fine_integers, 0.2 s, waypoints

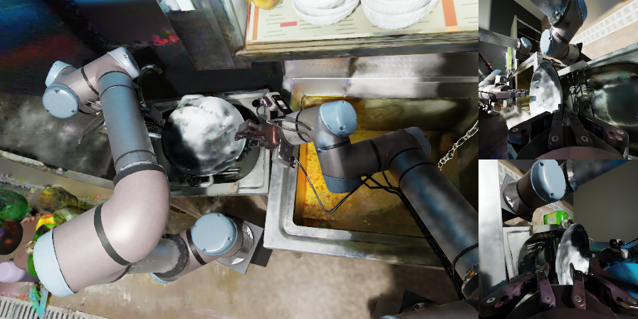R 264 311 198, -17 79 -59, -12 58 81, 49. L 222 545 210, 10 -70 -71, -14 69 -71, 6. Camera 0 1 1023, 23 33 -91, 41 -89 -22
26430,31051,19820,2819,-27047,-13759,4948,22204,54513,21020,-2597,28538,-11897,554

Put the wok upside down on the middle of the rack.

26799,29119,21408,2721,-27163,-13704,5031,22191,54567,21054,-2638,28632,-11861,25
